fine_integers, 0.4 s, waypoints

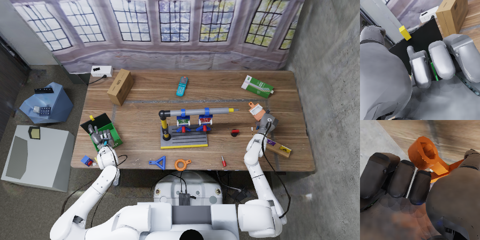R 567 -449 106, 39 -22 -89, -49 77 -40, 67, tips -62 -121 240, -62 -204 240, -21 -141 139, -5 -146 136, 10 -155 126. L 468 515 249, 90 39 20, 27 -13 -95, 49, tips -50 135 230, -51 195 230, -19 148 133, 3 148 132, 18 157 122. Camera -38 34 1387, 43 1 -90, -1 -100 -2
56650,-44853,10564,-8445,26504,-4782,6731,-6192,-12057,24018,-6168,-20384,23986,-2117,-14120,13861,-547,-14608,13601,970,-15539,12605,46754,51462,24858,-13078,6586,-11553,4894,-4994,13463,22971,-5106,19518,22972,-1896,14775,13315,255,14822,13213,1837,15667,12164

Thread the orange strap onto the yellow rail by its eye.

55764,-43456,13334,-11484,24612,-7370,2405,-6192,-12055,24018,-6167,-20383,23986,-2118,-14120,13861,-546,-14607,13601,970,-15539,12605,46780,51465,24885,-13075,6612,-11553,4851,-4995,13458,22973,-5125,19566,22978,-1896,14775,13315,255,14823,13212,1838,15667,12164
